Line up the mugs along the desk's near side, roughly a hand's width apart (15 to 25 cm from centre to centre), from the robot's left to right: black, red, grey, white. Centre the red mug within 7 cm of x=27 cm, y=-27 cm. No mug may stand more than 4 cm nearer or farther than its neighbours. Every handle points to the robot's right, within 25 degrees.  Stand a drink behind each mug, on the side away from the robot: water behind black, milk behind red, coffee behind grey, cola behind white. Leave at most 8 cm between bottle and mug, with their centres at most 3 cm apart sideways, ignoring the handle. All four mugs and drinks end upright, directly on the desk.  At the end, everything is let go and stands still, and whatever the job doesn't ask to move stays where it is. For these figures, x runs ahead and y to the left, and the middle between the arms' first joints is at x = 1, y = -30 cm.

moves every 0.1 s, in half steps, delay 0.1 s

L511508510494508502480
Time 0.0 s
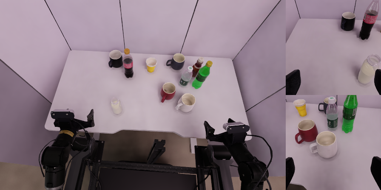C563 R586665305490549587599503510100 L438665316502550587600498498100

L525516520489518505480
L549532539475534509490
L571544554467548512500
L586554566465556513500
L592558569467558512500
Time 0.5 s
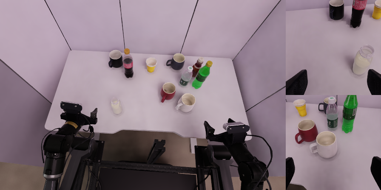C563 R586665305490549587599503510100 L445670322514563577598502481080

L596554567470556510500
L595548565476552506500
L580534553483540504500
L567518545491532501500
L535510525496516500500
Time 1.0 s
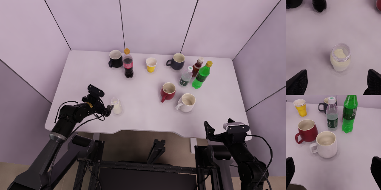C563 R586665305490549587599503510100 L462681334532578553585501448080

L510510508498504501500
L500506500
hold
hold
hold
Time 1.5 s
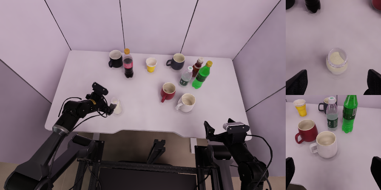C563 R586665305490549587599503510100 L464683336533580551583501444080

hold
L507512507
L511522514
L519544526
L525560534
L524564537
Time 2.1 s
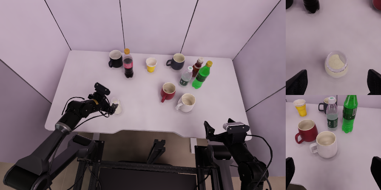C563 R586665305490549587599503510100 L466687338534579551583501444080

L523558535
L518544529
L516532521
L509522511499500498460
L506510506499500498460
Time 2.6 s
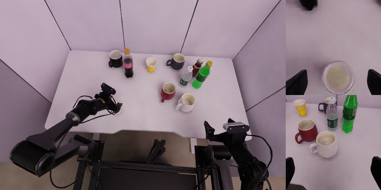C563 R586665305490549587599503510100 L469698344533580551583501445073

L503506501498502501460
L500504500498502501460
L500504500498500501466
L500504500498500501466
L500504500498500501466
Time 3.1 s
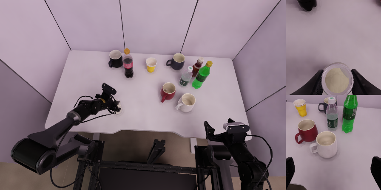C563 R586665305490549587599503510100 L470698344534579551583500444035

L500480500
L502456499
L502430499
L502408503
L502446506
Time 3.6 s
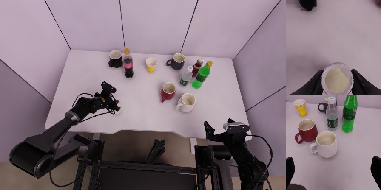C563 R586665305490549587599503510100 L470693344532581549583500444035

L503492505
L502510503
L503506505
L504496507
L505492508
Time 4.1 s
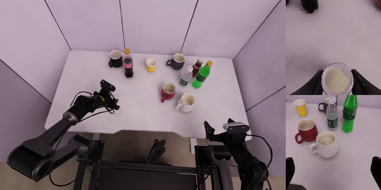C563 R586665305490549587599503510100 L469691343532581549583501445035

L505492508
L505492508
L505492508
L505492508
L504494507
L503494505
L503494505
L502494503
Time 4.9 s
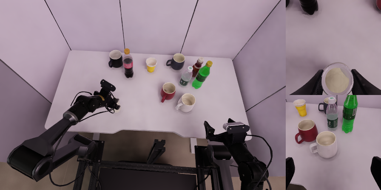C563 R586665305490549587599503510100 L470690344533581549583500444035

L502494503
L502494503
L502494503
L502494503
L502496503
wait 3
L517492515502504499490
L535484532503506498490
